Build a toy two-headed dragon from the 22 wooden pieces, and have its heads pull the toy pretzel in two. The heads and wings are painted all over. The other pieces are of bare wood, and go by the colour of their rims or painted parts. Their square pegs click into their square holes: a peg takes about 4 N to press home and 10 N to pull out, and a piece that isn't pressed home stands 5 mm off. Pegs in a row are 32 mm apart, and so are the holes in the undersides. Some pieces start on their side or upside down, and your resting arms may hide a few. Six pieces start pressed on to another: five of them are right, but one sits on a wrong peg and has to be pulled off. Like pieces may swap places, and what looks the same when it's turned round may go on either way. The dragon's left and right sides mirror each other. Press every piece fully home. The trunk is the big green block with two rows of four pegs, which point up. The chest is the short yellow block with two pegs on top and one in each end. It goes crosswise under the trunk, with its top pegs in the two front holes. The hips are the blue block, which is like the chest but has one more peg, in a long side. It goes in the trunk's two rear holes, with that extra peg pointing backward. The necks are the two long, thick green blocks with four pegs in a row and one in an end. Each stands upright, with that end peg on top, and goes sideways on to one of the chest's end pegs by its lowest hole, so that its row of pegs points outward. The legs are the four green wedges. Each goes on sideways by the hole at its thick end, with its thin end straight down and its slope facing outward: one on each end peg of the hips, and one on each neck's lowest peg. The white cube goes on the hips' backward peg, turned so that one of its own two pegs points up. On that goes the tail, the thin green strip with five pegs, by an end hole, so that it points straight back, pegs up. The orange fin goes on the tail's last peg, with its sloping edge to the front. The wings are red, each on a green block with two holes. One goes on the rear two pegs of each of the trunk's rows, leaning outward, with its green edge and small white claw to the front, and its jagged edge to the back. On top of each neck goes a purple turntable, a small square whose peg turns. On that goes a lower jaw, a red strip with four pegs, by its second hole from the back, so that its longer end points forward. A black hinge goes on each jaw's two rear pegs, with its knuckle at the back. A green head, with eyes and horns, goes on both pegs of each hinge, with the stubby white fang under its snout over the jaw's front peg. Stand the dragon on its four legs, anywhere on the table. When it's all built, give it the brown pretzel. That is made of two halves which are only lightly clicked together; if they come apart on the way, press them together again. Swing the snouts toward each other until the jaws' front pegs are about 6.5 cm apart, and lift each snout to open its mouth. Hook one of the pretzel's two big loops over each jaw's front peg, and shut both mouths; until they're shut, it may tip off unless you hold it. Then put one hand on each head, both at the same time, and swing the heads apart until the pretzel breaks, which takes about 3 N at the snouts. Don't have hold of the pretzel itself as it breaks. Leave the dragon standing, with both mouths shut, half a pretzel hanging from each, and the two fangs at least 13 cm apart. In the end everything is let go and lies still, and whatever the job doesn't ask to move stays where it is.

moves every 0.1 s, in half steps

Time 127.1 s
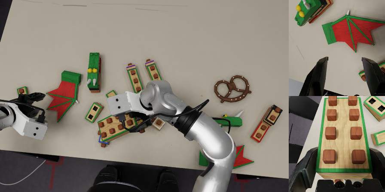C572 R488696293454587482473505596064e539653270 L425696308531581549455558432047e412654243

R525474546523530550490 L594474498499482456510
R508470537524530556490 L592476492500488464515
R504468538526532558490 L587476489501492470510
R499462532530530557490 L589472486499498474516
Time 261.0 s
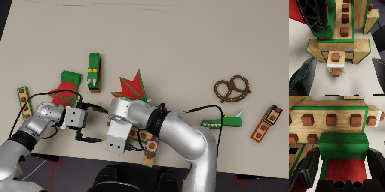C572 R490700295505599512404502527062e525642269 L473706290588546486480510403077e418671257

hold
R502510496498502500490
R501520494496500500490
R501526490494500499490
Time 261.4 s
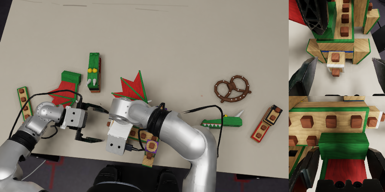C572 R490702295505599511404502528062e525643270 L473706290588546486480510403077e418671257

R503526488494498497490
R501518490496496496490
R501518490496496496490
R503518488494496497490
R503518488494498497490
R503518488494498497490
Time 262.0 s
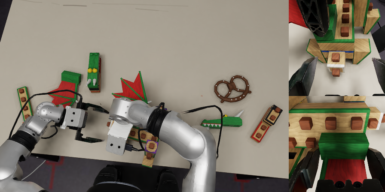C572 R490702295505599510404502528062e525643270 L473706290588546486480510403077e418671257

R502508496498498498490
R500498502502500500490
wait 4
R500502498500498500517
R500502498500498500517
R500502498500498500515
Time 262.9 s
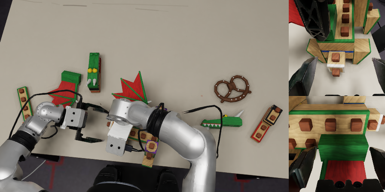C572 R490702295505599510404502528076e525643270 L473706290588546486480510403077e418671257

hold
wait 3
R500492500
R500486500
R494468497496504502500
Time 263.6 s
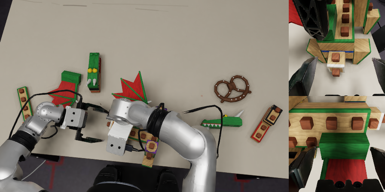C572 R490702295506599511404502528078e525643270 L473706290588546486480510403077e418671257

R485454494495508507500
R466456488486522518500
R454464487481532526500
R444468488475544533500
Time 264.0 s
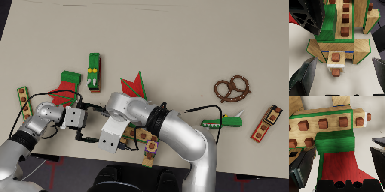C572 R485695294497600504408496539078e525641269 L473706290588546486480510403077e418671257

R438468489476550537500
R441464494478556541500
R444462500482558542500
R450458505486558540495
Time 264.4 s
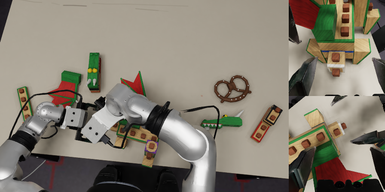C572 R477690294476597498428484567077e525641269 L473706290588546486480510403077e418671257

R457458509490556537495
R463456514494554537494
R468452520498554536500
R476448525500556538495
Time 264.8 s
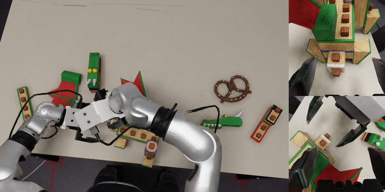C572 R471684297456590507459473587070e528640269 L473706290588546486480510403077e418671257

R481446530502558540500
R492446535506560542495
R496450539506562540500
R508452541508562539495
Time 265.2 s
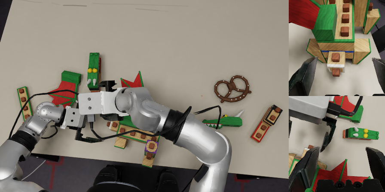C572 R471676304444578527495464593065e532640268 L473706290588546486480510403077e418671257

R515454543508560539500
R527458545510560541495
R531460545510560541500
R543464546512560541495
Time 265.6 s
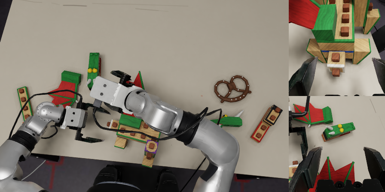C572 R476671313444563554539462584060e538644268 L473706290588546486480510403077e418671257

R549466545512560539500
R563472544512560539494
R569476543512560541500
R585486539510560541494
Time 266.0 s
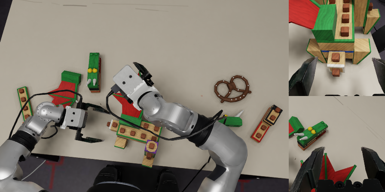C572 R489670322459548577574469559053e545651267 L473706290588546486480510403077e418671257

R590492537510560541500
R600498528510558537495e538562478
R601504521508554535500e534564476
R610506514507552531500
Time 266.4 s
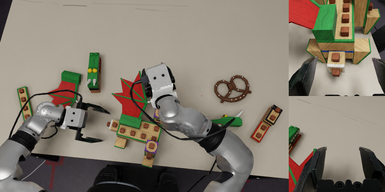C572 R509675327483541590597488523047e553663262 L473706290588546486480510403077e418671257

R618504511509550527500
R627516500507550525500
R632526494505548524500
R633532484504546522500
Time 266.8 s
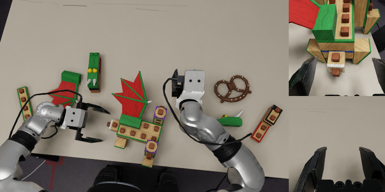C572 R533684326507542591600501492047e561670253 L473706290588546486480510403077e418671257

R635534480504542518500e533532436
R632536470503538514500e531528432
R631534468503536512500
R634532459503534506500
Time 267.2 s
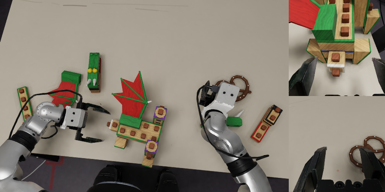C572 R557695319526547585594507467047e566674241 L473706290588546486480510403077e418671257

R630536456503530506500
R627538448502528502500
R627538446502526500500
R624538440502526498500
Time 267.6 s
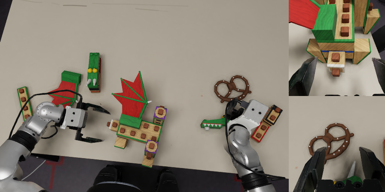C572 R580706308539551577587507451047e570674230 L473706290588546486480510403077e418671257

R622536437502524496500e503506451
R612534442501520494500e500512462
R605530448503518492500
R570518474503512494500
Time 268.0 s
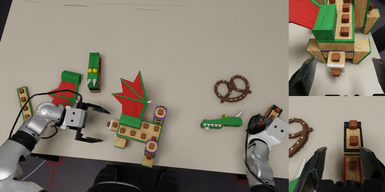C572 R598714297550551570580504440047e570675224 L473706290588546486480510403077e418671257

R537512492504506496500
R515502504
R504500502
hold
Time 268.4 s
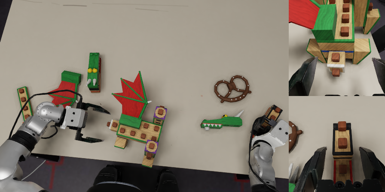C572 R601716297552550570579504439047e569676224 L473706290588546486480510403077e418671257

R500496500
hold
hold
R500496500
R500496502
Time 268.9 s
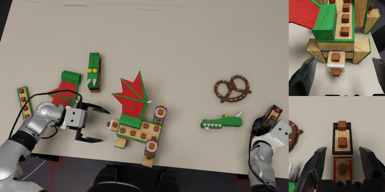C572 R601716297551550570579503439047e569677224 L473706290588546486480510403077e418671257

R500496502
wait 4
R509508509
R514516517
R515522512
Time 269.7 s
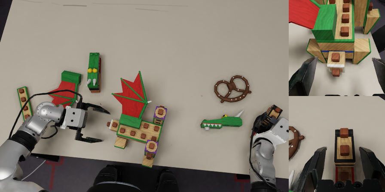C572 R602715300551547572580505440047e569677226 L473706290588546486480510403077e418671257

R513532505492502501500
R509528505494500501500
R507528507
R506524503
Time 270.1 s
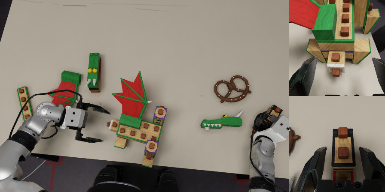C572 R604718301552549571580504439047e567680229 L473706290588546486480510403077e418671257

R507522505
R505520506
R505520506
R502518504
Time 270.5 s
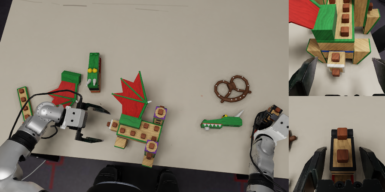C572 R606720303552549570579503439047e567681232 L473706290588546486480510403077e418671257

R500516502
R498512500
R498508500
R496506502498500500460
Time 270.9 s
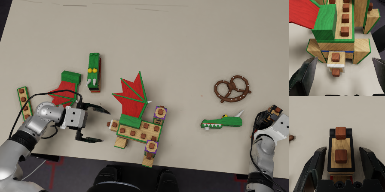C572 R606721303552549570579503439040e566681233 L473706290588546486480510403077e418671257

R496506502498500500460
R494508501498500500468
R496508498498500502470
R496508498498500502470
R496508500498500502470
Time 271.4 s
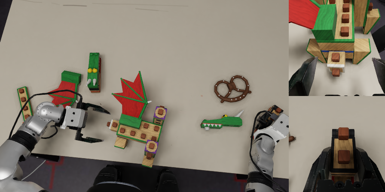C572 R606721303552549570579503439031e566681233 L473706290588546486480510403077e418671257

R496508498
R496506498
R496506498
R496506498
R498506498
R498506498
R498506498
R498506498
R498498498
R498492498
R494472501500496500490
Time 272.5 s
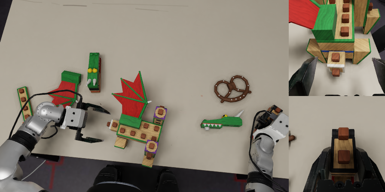C572 R605721303552550570580502440032e566681232 L473706290588546486480510403077e418671257

R496454502
R476432521508482499490
R460410542518468498490
R434402555522450498490
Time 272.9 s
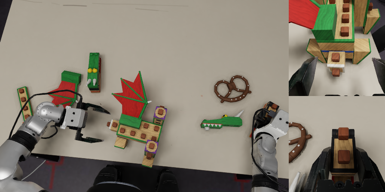C572 R599714306541550576587503451032e569676230 L473706290588546486480510403077e418671257

R414404560524440497490
R401404553522434496490
R394402548519432494490
R389398536515430492490
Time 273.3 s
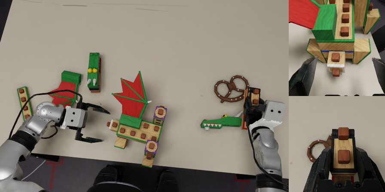C572 R584703313511544589598507484032e570671230 L473706290588546486480510403077e418671257

R382402529509430491490
R379406515503430492490
R374408507499430494490
R375414495495432494490
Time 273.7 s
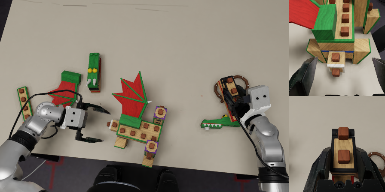C572 R562689317473543586596506527032e571664233 L473706290588546486480510403077e418671257

R372420488491434495490
R373428475489434495490
R372434467490434497490
R373446459492434499490
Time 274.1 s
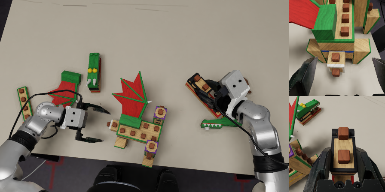C572 R534675313437549561573509568032e568659242 L473706290588546486480510403077e418671257

R374452453496434500490
R381462444506434499490
R389468440514434499490
R414482445520444496490
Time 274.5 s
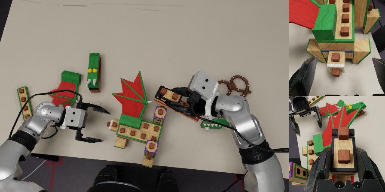C572 R513672303419549531541510591032e565658249 L473706290588546486480510403077e418671257

R431490453524452495490
R463498474520472498490
R483500490516486500490
R496492502512498501490
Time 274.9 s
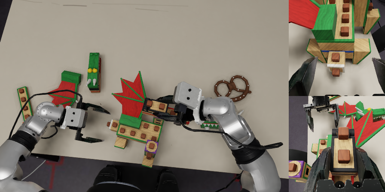C572 R507674297416550520525505597032e564660250 L473706290588546486480510403077e418671257

R496484504510500501490
R499482506510500503490e498506502
R501480506508500503490e498506502
R501480508510500503490
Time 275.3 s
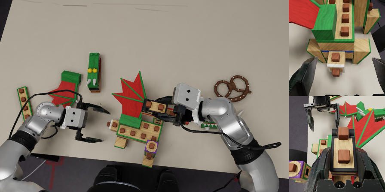C572 R506674297415550520525504597032e564661251 L473706290588546486480510403077e418671257

R501478508510500501490
R501482506508500501490
R500488504
R500494502
